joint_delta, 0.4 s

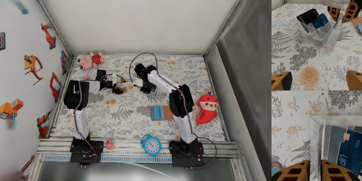R joints 35 124 106 -69 7 -36, 368 -73 76, 11 -6 -99, 93 -34 12, 12. L joints -9 123 68 2 69 51, 411 89 64, 9 -96 -27, -99 -10 1, 66. Camera -118 -12 946, 48 2 -87, 2 -100 -1

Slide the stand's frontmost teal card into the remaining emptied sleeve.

R500511504498499500499
